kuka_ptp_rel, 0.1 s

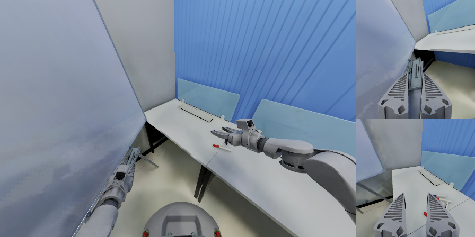R joints -78 -37 25 -145 48 -54 5, 520 -231 229, 82 34 -46, 38 -92 0, 74. L joints 112 10 1 -149 11 29 13, 372 299 113, 87 19 -45, 2 -93 -35, 47. Base. Camera 54 23 664, 81 -1 -59, -1 -100 0

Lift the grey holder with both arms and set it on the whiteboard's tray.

R: GRIP(76.2)
L: PTP_REL {A1 0.00, A2 0.00, A3 -0.59, A4 0.00, A5 -0.35, A6 0.00, A7 -0.30}
L: GRIP(43.2)
